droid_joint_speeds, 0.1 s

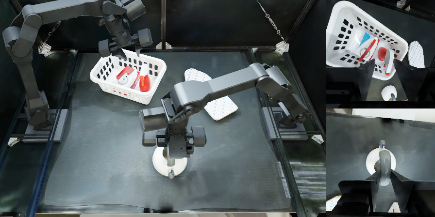R joints 16 132 124 -74 -6 -76, -145 -15 114, -13 10 -99, -3 99 10, 18. L joints 28 105 101 -71 0 -68, 193 124 190, 12 -21 -97, 11 -97 22, 44. Camera -420 12 777, 54 0 -84, -1 -100 0

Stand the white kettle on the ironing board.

[0.01, 0.04, 0.41, -0.30, -0.03, 0.01, 0.95, 0.00, 0.00, 0.00, 0.00, 0.00, 0.00, 0.50]
